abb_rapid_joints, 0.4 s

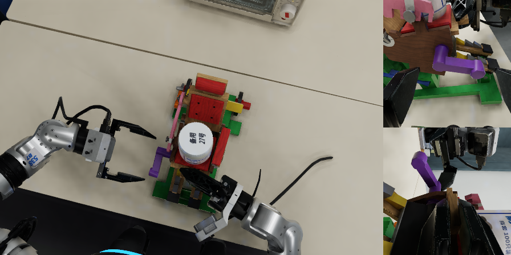R joints -18 -26 2 -12 -38 -60 27, 233 -8 137, 30 95 0, 0 1 100, 8. L joints -61 83 -73 -1 -65 -29 -53, 245 75 121, 1 -97 -26, -98 4 -20, 77. Camera 143 -40 808, 25 6 -97, 23 -97 0
T_ROB_R: MoveAbsJ [-17.7,-26.2,1.9,-12.0,-37.6,-59.7,26.8], vmax, fine, tool0;
T_ROB_R: g_MoveTo 7.9;
T_ROB_L: MoveAbsJ [-60.8,82.5,-73.1,-1.2,-65.2,-29.4,-53.5], vmax, fine, tool0;
T_ROB_L: g_MoveTo 77.4;

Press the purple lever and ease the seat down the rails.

T_ROB_R: g_MoveTo 26.7;
T_ROB_L: MoveAbsJ [-60.9,82.5,-73.1,-0.7,-65.4,-29.4,-53.4], vmax, fine, tool0;
T_ROB_L: g_MoveTo 78.3;
